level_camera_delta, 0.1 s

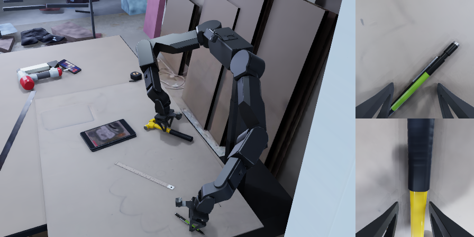R -60 1192 1655, 13 99 -7, -51 1 -86, 44. L 55 1201 1017, -37 93 -1, 0 1 100, 63. Camera 1220, 0 56 83, 100 0 0

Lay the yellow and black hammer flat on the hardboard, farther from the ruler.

R501504493499501500501 L498502500500500500501
